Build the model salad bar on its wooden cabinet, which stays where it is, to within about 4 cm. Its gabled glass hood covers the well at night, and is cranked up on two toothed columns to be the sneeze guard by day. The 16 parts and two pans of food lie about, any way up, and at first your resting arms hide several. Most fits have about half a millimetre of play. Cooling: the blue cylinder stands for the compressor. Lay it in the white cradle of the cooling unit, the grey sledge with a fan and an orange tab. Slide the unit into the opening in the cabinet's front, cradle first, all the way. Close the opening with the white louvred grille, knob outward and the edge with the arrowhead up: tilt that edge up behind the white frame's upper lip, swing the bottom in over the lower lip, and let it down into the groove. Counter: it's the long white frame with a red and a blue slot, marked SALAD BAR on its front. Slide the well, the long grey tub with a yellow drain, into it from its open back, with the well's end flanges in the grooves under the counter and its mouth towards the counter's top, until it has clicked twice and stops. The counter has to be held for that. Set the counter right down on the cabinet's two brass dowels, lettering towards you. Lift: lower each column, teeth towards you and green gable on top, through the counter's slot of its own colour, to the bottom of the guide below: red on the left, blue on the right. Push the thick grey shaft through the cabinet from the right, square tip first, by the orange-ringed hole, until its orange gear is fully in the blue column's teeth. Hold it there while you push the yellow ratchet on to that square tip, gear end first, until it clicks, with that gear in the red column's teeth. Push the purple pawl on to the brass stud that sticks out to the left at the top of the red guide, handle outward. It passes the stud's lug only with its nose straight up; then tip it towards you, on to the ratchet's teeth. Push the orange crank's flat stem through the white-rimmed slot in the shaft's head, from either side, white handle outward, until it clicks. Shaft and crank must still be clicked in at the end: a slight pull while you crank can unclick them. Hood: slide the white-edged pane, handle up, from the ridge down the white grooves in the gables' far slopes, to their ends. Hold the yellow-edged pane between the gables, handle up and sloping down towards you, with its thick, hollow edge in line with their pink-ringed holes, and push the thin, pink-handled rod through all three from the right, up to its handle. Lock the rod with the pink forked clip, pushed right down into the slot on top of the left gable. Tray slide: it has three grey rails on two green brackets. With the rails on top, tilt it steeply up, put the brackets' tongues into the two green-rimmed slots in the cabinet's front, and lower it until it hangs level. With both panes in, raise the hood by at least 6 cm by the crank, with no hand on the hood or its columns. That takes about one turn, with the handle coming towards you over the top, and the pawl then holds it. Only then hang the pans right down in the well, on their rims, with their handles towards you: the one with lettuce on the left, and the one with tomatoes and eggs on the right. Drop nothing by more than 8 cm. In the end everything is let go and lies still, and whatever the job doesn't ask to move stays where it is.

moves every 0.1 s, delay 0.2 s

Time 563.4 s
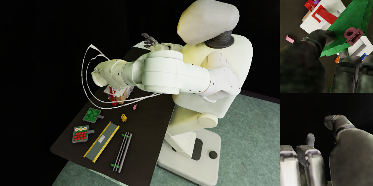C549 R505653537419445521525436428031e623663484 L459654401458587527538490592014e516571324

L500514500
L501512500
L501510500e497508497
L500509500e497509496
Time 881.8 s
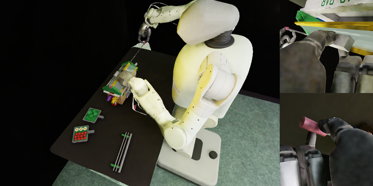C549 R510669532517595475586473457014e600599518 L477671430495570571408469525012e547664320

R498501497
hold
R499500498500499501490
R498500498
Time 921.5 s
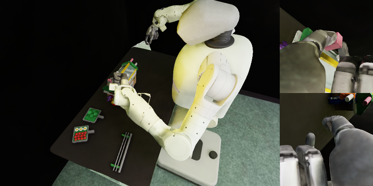C549 R520667526488561422532428439027e607594519 L455656402412517545544492589011e541651305

hold
hold
hold
hold
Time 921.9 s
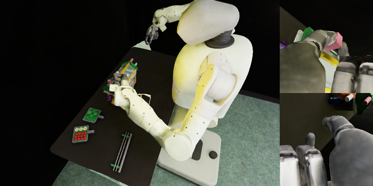C549 R520667526488561422532428439027e607594519 L455657402412517545544492589011e542652305

L500502500
L500503501
L501503501
L501503500
L500504500
L500503500
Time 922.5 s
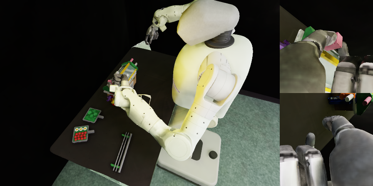C549 R520667526488561422532428439027e607594519 L455658402412517545544492589011e542652305

L500502500
L500503500
L500503501
L500503500
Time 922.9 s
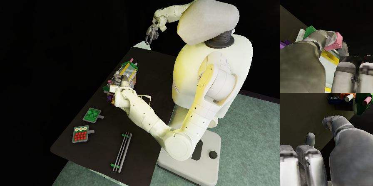C549 R520667526488561422532428439027e607594519 L455659402412517545544492589011e542652305

L500504500
L500503500
L500503500e498496497
L500504500e498496497
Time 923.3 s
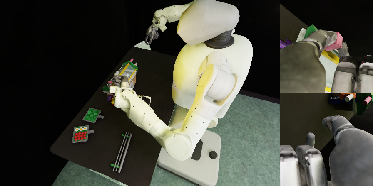C549 R520667526488561422532428439027e607594519 L455660402412517545544492589011e542652305

L500503500
L500502500
L500503500
L500503500
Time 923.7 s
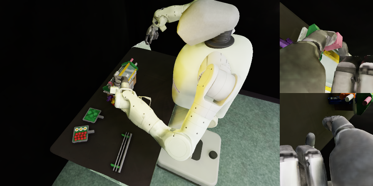C549 R520667526488561422532428439027e607594519 L455662402412517545544492589011e542652304

hold
hold
hold
hold
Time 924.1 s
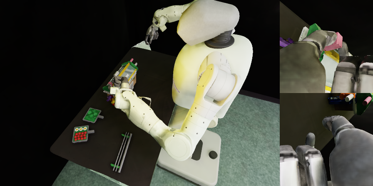C549 R520667526488561422532428439027e607594519 L455662402412517545544492589011e542652304

L500501500500500500517
L500500500500500500517
L500500500500500500513
hold
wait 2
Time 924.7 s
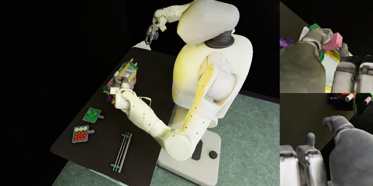C549 R520667526488561422532428439027e607594519 L455663402412517545544492589024e542652304

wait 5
L504499498
L508497496
L508497494
L506498495
L506499496
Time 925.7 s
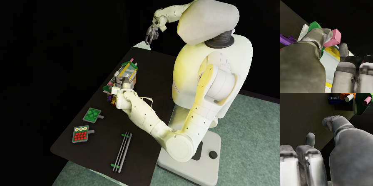C549 R520667526488561422532428439027e607594519 L457662401412517545544492589024e544651303

L505499496
L504498496
L504498497
L504499497
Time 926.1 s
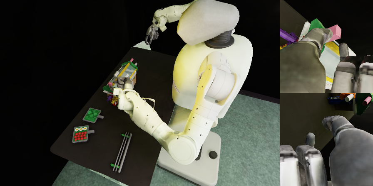C549 R520667526488561422532428439027e607594519 L459661399412517545544492589024e545650300

L504500498
L504499498
L503499498
L502500498
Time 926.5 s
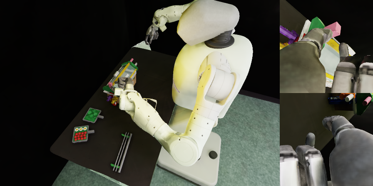C549 R520667526488561422532428439027e607594519 L461661399412517545544492589024e546649299

L503499498
L503499498
L503500498
L503499498
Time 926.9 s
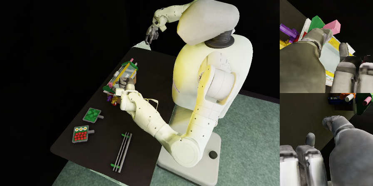C549 R520667526488561422532428439027e607594519 L463660398412517545544492589024e547648297

L502499498
L502499498
L503499498e505503500
L503500498e505503500
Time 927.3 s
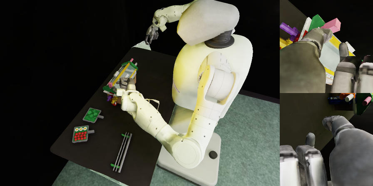C549 R520667526488561422532428439027e607594519 L464660397412517545544492589024e548648296

L502500499
hold
hold
hold
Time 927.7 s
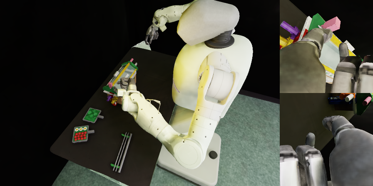C549 R520667526488561422532428439027e607594519 L465660397412517545544492589024e549648296

hold
L481501478498495502500e498491493
L440496427494485508500e493469478
L416481389491478515500e491453471
L435472406492483514500e493460478
L474483459496493506500e497482491
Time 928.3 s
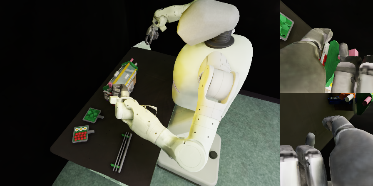C549 R520667526488561422532428439027e607594519 L448658376405512530531500595024e548641291

L495496492
hold
hold
hold
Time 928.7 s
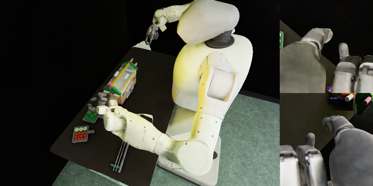C549 R520667526488561422532428439027e607595519 L437653359402505520520507598024e547633286

R498501499500499501500e498501500
R493504494500498502500e496503500
R486507487500497504500e494507500
R481510481500495507500e493511500
R478513475500494510500e492515500
R475515470499493512500e491519500
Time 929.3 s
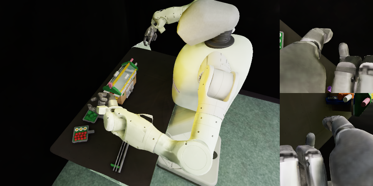C549 R516669522488560421538430440027e606597519 L437653359402505520520507598024e547633286

R474515466498493513500e491523499
R476515463497493514500e492525498
R478514461496493516500e495528497
R481511462495494516500e497530496
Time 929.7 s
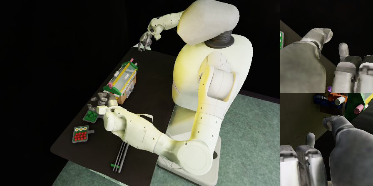C549 R505675509485556419557438446027e602605518 L437653359402505520520507598024e547633286

R485509465495495516500e500530495
R489507469495497517500e503529495
R493505474495498516500e506527494
R496503480496498515500e507525494
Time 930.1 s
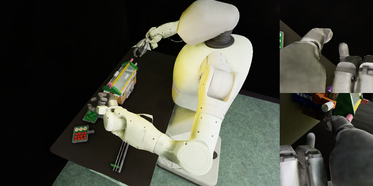C549 R497679494478546414575451455027e602617517 L437653359402505520520507598024e547633286

R498501485497499513500e508522494
R501501490498500510500e508517495
R502501494498501507500e507512496
R501501497499501504500e504507497
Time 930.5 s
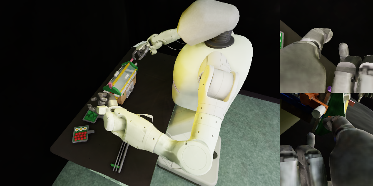C549 R495679486471536411585466459027e605627514 L437653359402505520520507598024e547633286

Re501503499
hold
hold
hold
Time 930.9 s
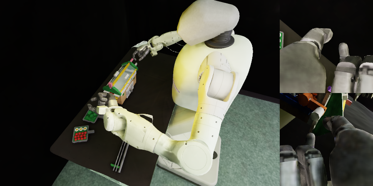C549 R496680485469534411586470458027e606630513 L437653359402505520520507598024e547633286

hold
R499502496
R497504492
R497505491
R498504492
R498504493500500501500
